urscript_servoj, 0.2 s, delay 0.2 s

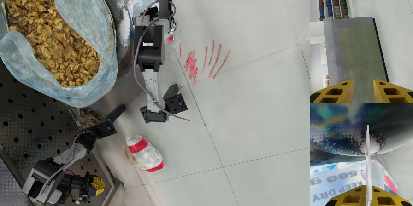R joints -23 160 78 3 -55 -95, 420 -218 185, 43 71 -56, 90 -33 27, 1. L joints 133 79 41 -81 -75 -30, -214 183 544, -61 -76 -22, 15 16 -98, 20. Camera 256 -500 1303, -22 33 -92, -40 -89 -23
servoj([-0.3991, 2.7852, 1.3641, 0.0480, -0.9554, -1.6581]) # right
rq_move(252) # right
servoj([2.3238, 1.3869, 0.7081, -1.4210, -1.3027, -0.5271]) # left
rq_move(200) # left

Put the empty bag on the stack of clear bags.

servoj([-0.4051, 2.9460, 1.3284, 0.0831, -0.9931, -1.6858]) # right
rq_move(255) # right
rq_move(199) # left
